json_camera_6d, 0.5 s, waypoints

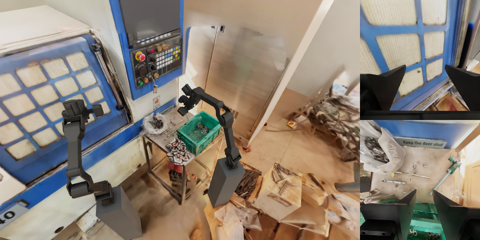R 40 -65 1292, -30 47 83, 63 -55 54, 33. L -517 -65 945, -26 -44 86, 96 -20 18, 86. Camera 1047, 0 -70 -72
{"right": {"position": [0.040, -0.065, 1.292], "rotation": [-0.713, -0.689, 0.130, 0.632, -0.552, 0.543], "gripper": 0.033}, "left": {"position": [-0.517, -0.065, 0.945], "rotation": [-0.094, -0.877, -0.471, 0.962, -0.202, 0.184], "gripper": 0.086}}

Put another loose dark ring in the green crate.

{"right": {"position": [-0.034, -0.038, 1.428], "rotation": [-0.756, -0.655, 0.012, 0.532, -0.603, 0.594], "gripper": 0.034}, "left": {"position": [-0.517, -0.065, 0.944], "rotation": [-0.094, -0.877, -0.472, 0.962, -0.202, 0.184], "gripper": 0.086}}
